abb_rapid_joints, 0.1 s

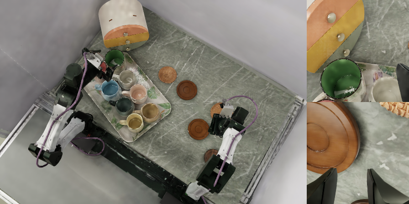R joints 2 107 74 -47 -22 -24, 344 -243 62, 16 39 -91, 49 -83 -26, 29. L joints 9 41 52 -21 13 11, 282 316 331, 98 -8 -16, -10 -99 -13, 92. Camera -21 -125 1439, 22 15 -96, 56 -83 0
T_ROB_R: MoveAbsJ [2.3,107.1,73.9,-46.7,-22.2,-24.2], vmax, fine, tool0;
T_ROB_R: g_MoveTo 28.8;
T_ROB_L: MoveAbsJ [8.8,41.0,51.9,-21.0,13.1,10.5], vmax, fine, tool0;
T_ROB_L: g_MoveTo 91.7;

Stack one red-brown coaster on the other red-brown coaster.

T_ROB_R: MoveAbsJ [5.4,104.7,72.5,-44.4,-15.1,-15.4], vmax, fine, tool0;
T_ROB_R: g_MoveTo 27.9;
